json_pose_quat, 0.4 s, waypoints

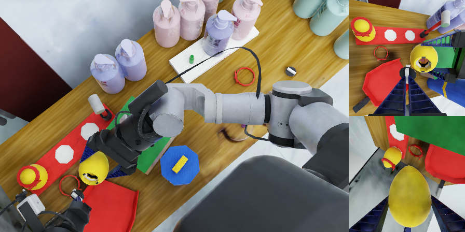R 357 111 187, 20 77 -61, -85 -17 -50, 76. L 319 187 240, 46 -34 -82, -9 -94 34, 7. Camera 173 -1 1135, 15 -14 -98, -68 -73 0
{"right": {"position": [0.357, 0.111, 0.187], "rotation": [0.419, -0.753, 0.488, 0.138], "gripper": 0.076}, "left": {"position": [0.319, 0.187, 0.240], "rotation": [0.178, 0.954, -0.004, 0.243], "gripper": 0.007}}

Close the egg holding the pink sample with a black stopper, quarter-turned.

{"right": {"position": [0.359, 0.107, 0.186], "rotation": [0.408, -0.754, 0.494, 0.145], "gripper": 0.061}, "left": {"position": [0.317, 0.169, 0.248], "rotation": [0.201, 0.943, 0.030, 0.264], "gripper": 0.000}}
